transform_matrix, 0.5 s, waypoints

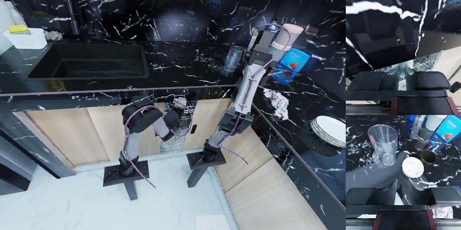R 257 -423 97, 76 -54 -36, -52 -84 18, 34. L 285 -102 -156, 89 -38 26, -40 -92 -1, 13. Camera -331 150 416, 65 -24 -72, -22 -97 11
right matrix: 0.400 -0.516 0.758 0.257 -0.048 -0.837 -0.545 -0.423 0.915 0.182 -0.360 0.097; gripper: 0.034
left matrix: -0.241 -0.396 0.886 0.285 0.098 -0.918 -0.384 -0.102 0.966 -0.006 0.260 -0.156; gripper: 0.013

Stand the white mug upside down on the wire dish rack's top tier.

right matrix: 0.400 -0.516 0.758 0.257 -0.048 -0.837 -0.545 -0.423 0.915 0.182 -0.359 0.097
left matrix: -0.183 -0.371 0.910 0.295 0.072 -0.929 -0.364 -0.100 0.980 -0.001 0.197 -0.185; gripper: 0.000
